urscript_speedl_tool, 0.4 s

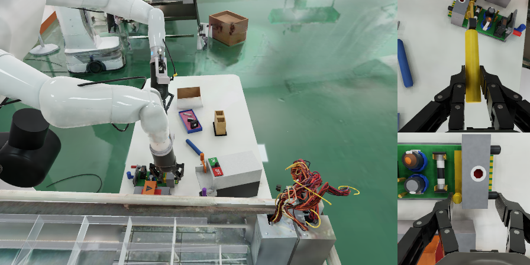R -114 838 725, 4 97 26, 100 -3 -3, 54. L -161 730 955, 5 73 -68, -95 -17 -26, 18. Camera 876, -1 64 77, 100 1 0

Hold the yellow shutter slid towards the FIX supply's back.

speedl(in_tool([0.000, 0.000, 0.000, 0.00, 0.00, 0.00]), a=5) # right
rq_move(149) # right
speedl(in_tool([-0.121, -0.026, 0.080, 0.41, 0.19, -0.07]), a=5) # left
rq_move(255) # left
